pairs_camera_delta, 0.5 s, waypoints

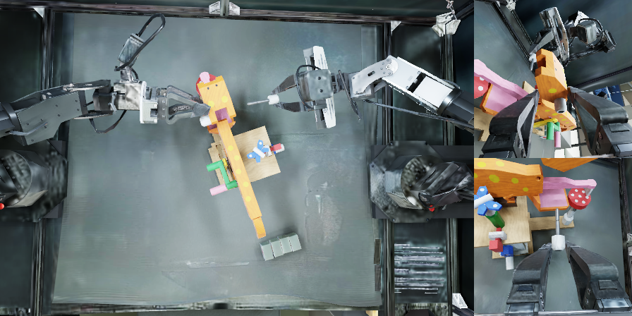R 83 -122 683, -82 11 57, -20 -98 -10, 16. L -63 -96 617, 98 -2 20, 19 36 -91, 39. Camera 846, 6 -5 -100

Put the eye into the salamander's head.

R: position x=-14 y=+15 z=-3 rotation rx=-0.7 ry=+0.2 rz=-6.8 grip=-16 | L: position x=+0 y=+0 z=+0 rotation rx=+0.0 ry=-0.1 rz=+0.0 grip=-39
